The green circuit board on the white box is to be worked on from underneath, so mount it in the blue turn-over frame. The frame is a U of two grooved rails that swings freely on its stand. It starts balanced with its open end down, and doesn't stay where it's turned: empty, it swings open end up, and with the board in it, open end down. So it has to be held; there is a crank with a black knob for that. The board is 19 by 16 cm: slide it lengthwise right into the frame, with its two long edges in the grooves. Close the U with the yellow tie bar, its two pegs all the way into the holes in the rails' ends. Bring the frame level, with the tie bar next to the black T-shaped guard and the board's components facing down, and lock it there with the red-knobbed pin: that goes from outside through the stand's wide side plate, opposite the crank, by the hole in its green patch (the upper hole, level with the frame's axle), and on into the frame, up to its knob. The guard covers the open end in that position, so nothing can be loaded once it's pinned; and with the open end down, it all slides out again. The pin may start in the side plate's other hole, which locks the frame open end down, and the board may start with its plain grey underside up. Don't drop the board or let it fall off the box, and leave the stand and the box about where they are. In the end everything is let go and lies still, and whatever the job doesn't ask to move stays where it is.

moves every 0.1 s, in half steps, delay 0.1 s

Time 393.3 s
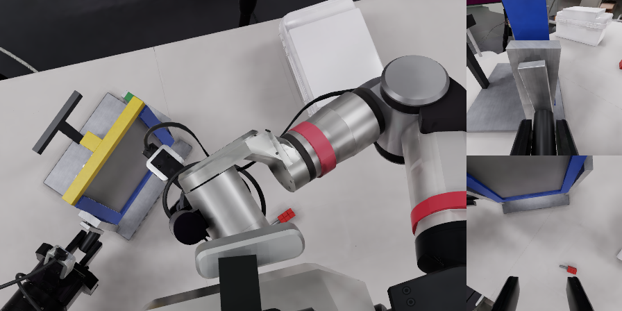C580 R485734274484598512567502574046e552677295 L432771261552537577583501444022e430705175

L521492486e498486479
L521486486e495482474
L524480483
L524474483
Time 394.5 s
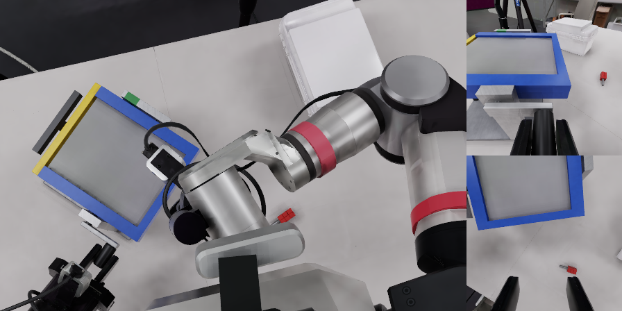C580 R485734274484598512567502574046e552677295 L442758255552537577583500444022e432694161

hold
hold
R500502500500502502500e502502498
R502510502497512503500e509508496
R507522506493526503500e516518491
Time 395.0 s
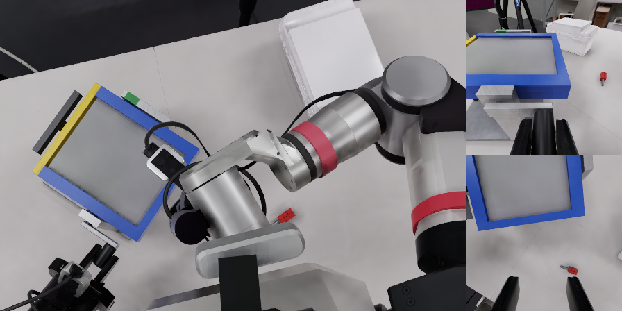C580 R485734274484598512569503572046e553678295 L442758255552537577583500444022e432694161

R512536511489540502500e523526487
R515546514487552503500e532530482
R521554515485560503500e540534478
R532562515485566503500e545538473
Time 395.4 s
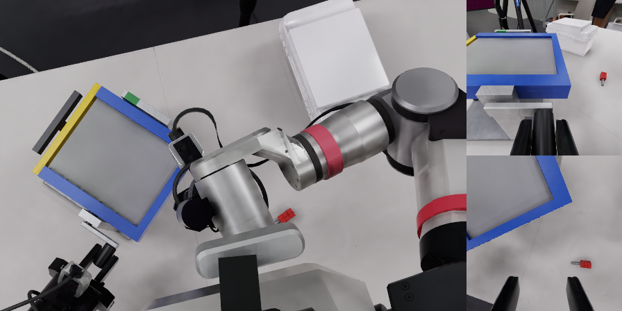C580 R487742275485598509588510546046e558683292 L442758255552537577583500444022e432694161

R540568513485572501500e548538467
R547574510484574499500e549538464
R554578508486574497500e550536460
R563580503487576495500e552534456
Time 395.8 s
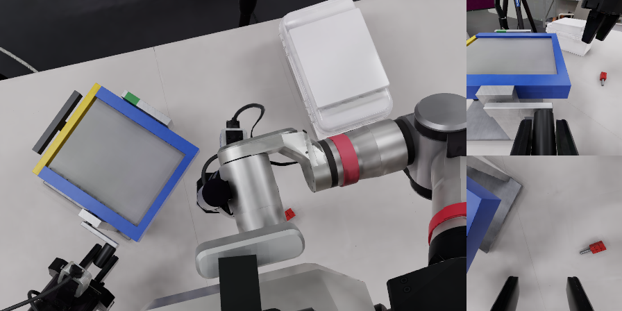C580 R496757278488599505599512492046e567691285 L442758255552537577583500444022e432694161

R570578497489572494500e551528456
R573576491491568492500e549524455
R572570487491562492500e544520456
R571562485494556490500e539516459
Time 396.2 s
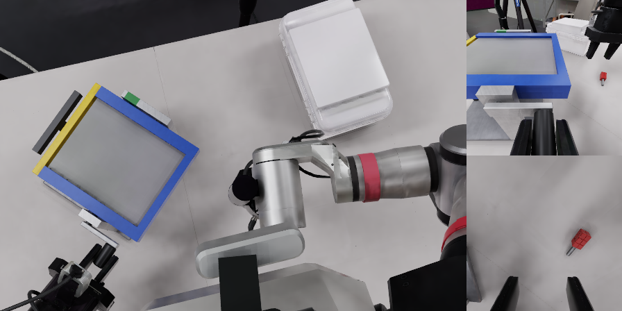C580 R510773277495600502581505442046e577697276 L442758255552537577583500444022e432694161

R565552485496548491500e532512464
R554542485497538493500e527508469
R541530488499528494500e519506478
R524518493499516496500e511504488
